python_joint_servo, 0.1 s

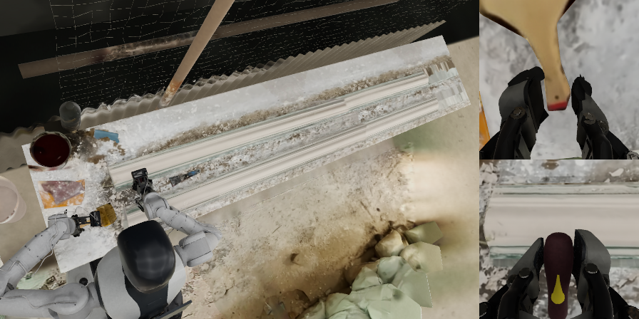R joints -87 -56 62 -132 -80 42 67, 394 -184 84, 74 0 -67, 0 -100 0, 29. L joints 34 -33 -13 -120 39 -38 -57, 267 130 34, -7 -34 -94, -98 19 0, 26. Camera 210 155 1956, 5 -43 -90, -36 -85 39
right.servo_j([-1.515, -0.977, 1.074, -2.305, -1.396, 0.736, 1.164])
right.gripper.move(0.029)
left.servo_j([0.587, -0.582, -0.233, -2.095, 0.677, -0.669, -0.992])
left.gripper.move(0.026)

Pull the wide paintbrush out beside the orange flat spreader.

right.gripper.move(0.000)
left.servo_j([0.609, -0.553, -0.234, -2.086, 0.715, -0.684, -0.940])
left.gripper.move(0.000)
